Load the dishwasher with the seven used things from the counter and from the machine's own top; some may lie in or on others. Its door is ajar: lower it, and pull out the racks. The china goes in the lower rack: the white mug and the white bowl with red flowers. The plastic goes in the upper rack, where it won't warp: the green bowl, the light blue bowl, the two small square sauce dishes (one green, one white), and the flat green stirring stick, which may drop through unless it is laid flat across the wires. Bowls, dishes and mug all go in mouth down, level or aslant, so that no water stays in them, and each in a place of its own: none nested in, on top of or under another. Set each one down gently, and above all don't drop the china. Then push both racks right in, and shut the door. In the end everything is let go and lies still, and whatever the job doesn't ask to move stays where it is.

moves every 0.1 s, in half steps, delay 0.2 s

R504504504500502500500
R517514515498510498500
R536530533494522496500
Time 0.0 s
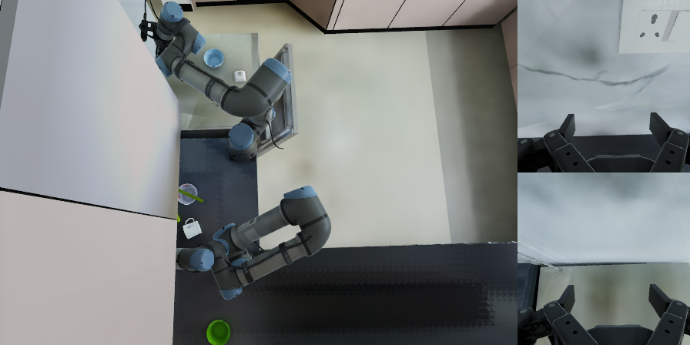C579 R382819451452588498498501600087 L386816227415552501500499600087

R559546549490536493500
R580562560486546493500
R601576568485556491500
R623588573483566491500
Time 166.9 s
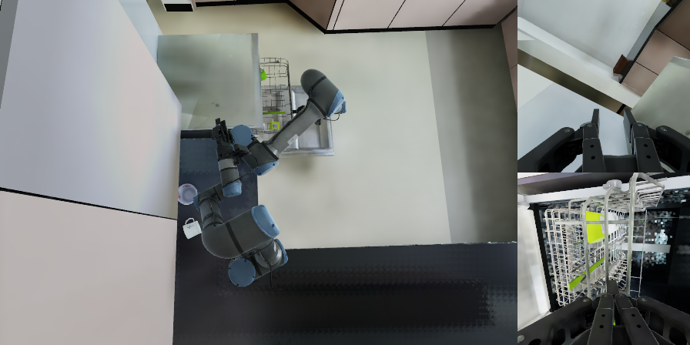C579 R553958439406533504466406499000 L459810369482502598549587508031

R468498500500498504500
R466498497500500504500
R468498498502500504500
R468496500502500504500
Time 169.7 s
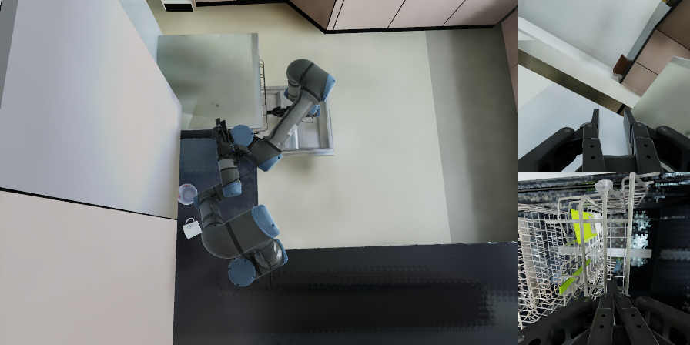C579 R512956438401515502485401499000 L459810369482502598549587508031

R468500498
R466500497500498504500
R466500497500500504500
R468500498500498506500
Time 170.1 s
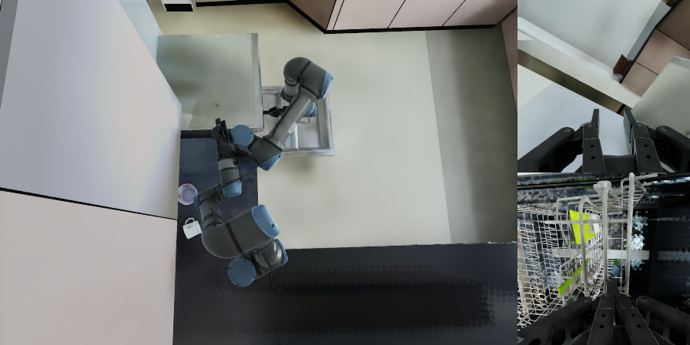C579 R507956437401513502487401499000 L459810369482502598549587508031

R466500497
R466500497500498504500
R466500497500500504500
R470500498500498506500
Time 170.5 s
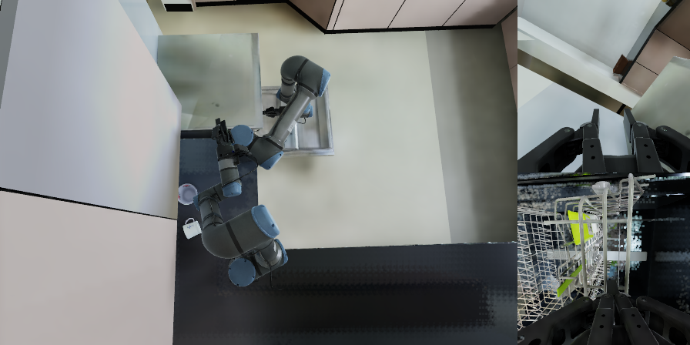C579 R501956437401510501490401500000 L459810369482502598549587508031

R472500498
R478500496
R480500499
R480500499500500502500
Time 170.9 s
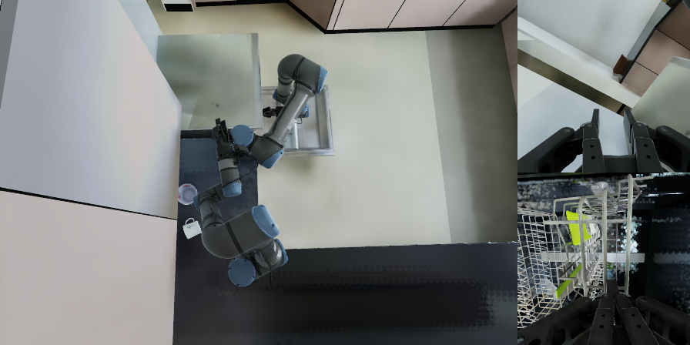C579 R496956437400507500493400500000 L459810369482502598549587508031

R480500499
R482500499500500504500
R484498497
R484498497
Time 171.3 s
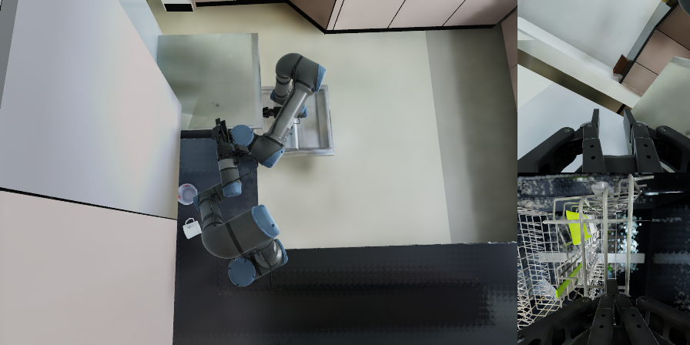C579 R492956437400506500494400500000 L459810369482502598549587508031

R488500497500498502500
R490500499
R490500499
R492498499
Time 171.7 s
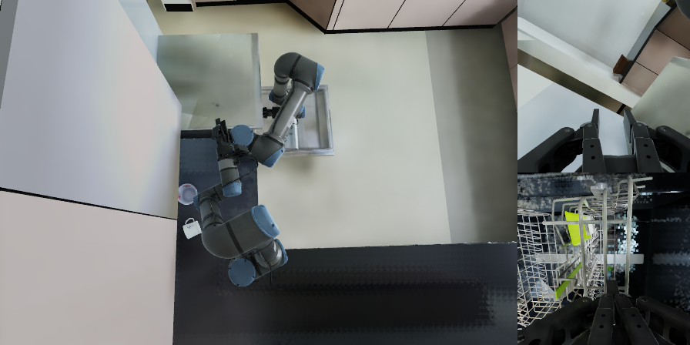C579 R490956437400505500495400500000 L459810369482502598549587508031

R494498498
R494500498
R494500500
R494500500
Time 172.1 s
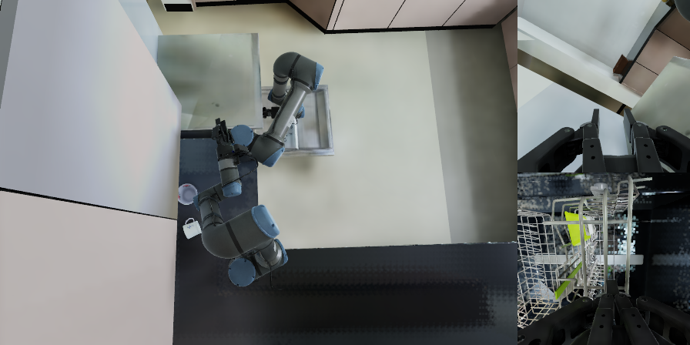C579 R489956436400505499495400500000 L459810369482502598549587508031

R500498500
R504498498
R504498498
R506500500
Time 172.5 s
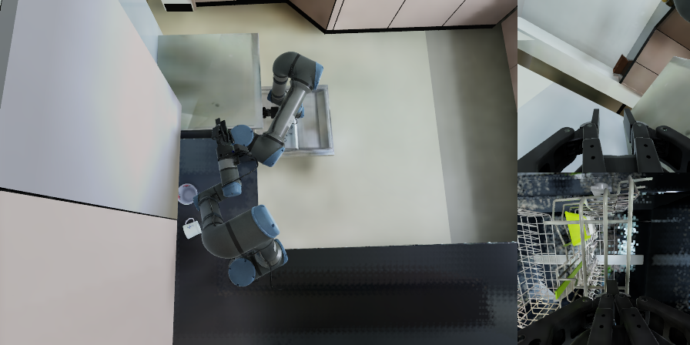C579 R488956436400505499495400500000 L459810369482502598549587508031

R506500502
R508500501
R506498500
R506498498
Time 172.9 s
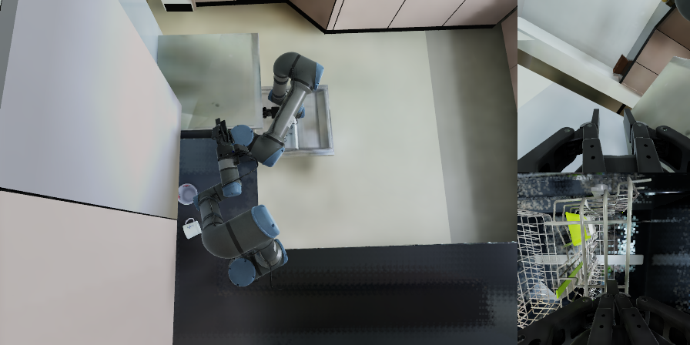C579 R489956437400505499495400500000 L459810369482502598549587508031

R506498500
R506500500502500502524
R506500502502500502524
R506500500500500500522
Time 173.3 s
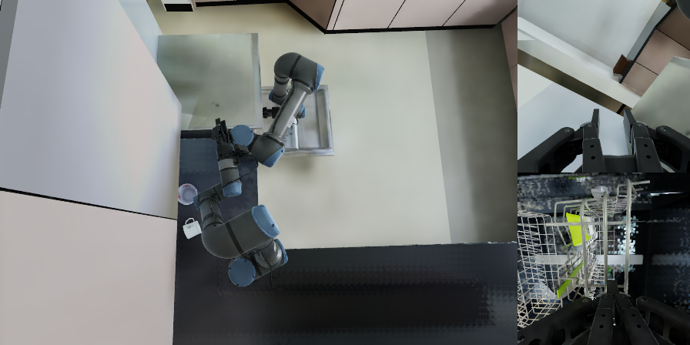C579 R490956436400504499496400500001 L459810369482502598549587508031

R506498498500500500510
R506498500
R504498500
hold
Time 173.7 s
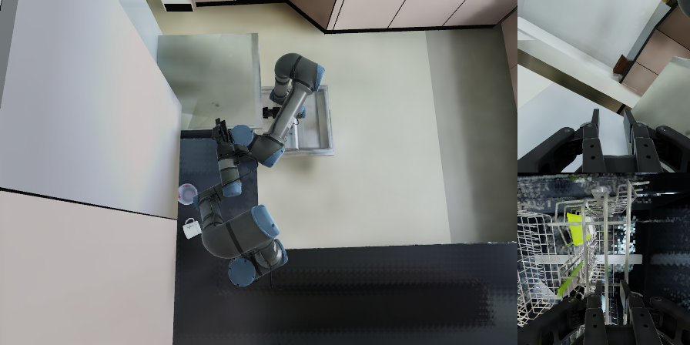C579 R491956436400504499496400500024 L459810369482502598549587508031

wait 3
R502522496500500498500
R509582489501502492500
R514656477501504486500
R515710461503506480500
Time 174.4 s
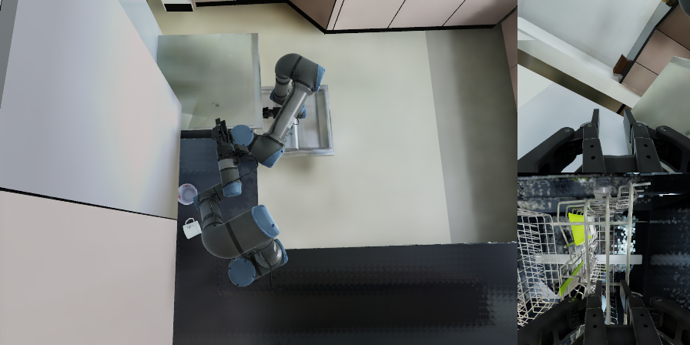C579 R492959436400504500496400500024 L459810369482502598549587508031

R508720448504508478500
R502694446503508480500
R497632458501506488500
R498562480500502494500
